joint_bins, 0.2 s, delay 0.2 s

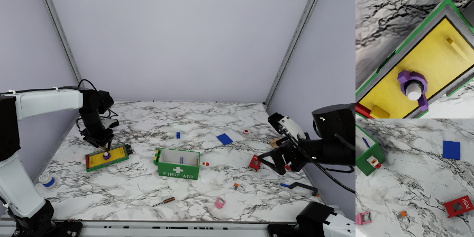R joints 34 37 53 -61 -2 -2, 162 -285 236, 58 43 -69, 60 -80 -1, 95. L joints -18 99 74 -66 0 3, 289 303 92, -1 1 -100, -37 -93 0, 49. Camera -175 -1 643, 76 0 -65, 1 -100 1

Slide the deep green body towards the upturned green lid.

128 128 128 128 128 128 255 129 128 128 127 128 127 134
